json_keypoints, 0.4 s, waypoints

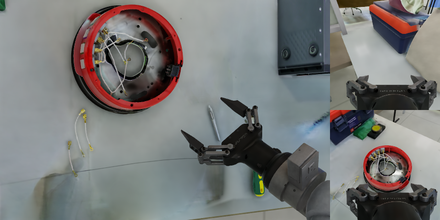R 410 -200 202, 49 35 -80, 59 -81 0, 101. L 298 585 153, 70 -40 -59, -49 -87 2, 102. Camera 435 202 896, -2 -43 -90, 1 -90 43
{"right": {"points": [351.1, -241.3, 297.7, 374.2, -150.4, 201.4, 445.1, -248.7, 201.9]}, "left": {"points": [214.8, 633.9, 224.2, 268.4, 532.3, 154.1, 328.1, 638.5, 151.6]}}

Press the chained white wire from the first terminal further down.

{"done": true}
